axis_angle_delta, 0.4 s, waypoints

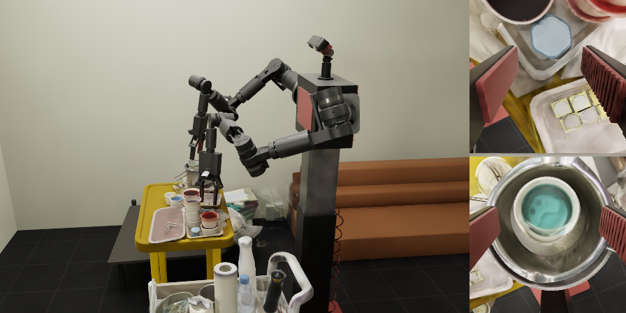R 498 -210 164, 16 -8 -98, -42 -91 0, 81. L 451 82 59, 7 16 -98, 88 -47 -1, 55. Camera 514 1774 883, -10 -93 -34, -99 11 0

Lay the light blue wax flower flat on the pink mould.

right position: 0.0 0.0 0.0; rotation: -0.49 0.86 0.15 0.1; gripper: 8.1
left position: 0.8 1.1 -3.4; rotation: -0.38 -0.49 0.79 0.9; gripper: 5.6
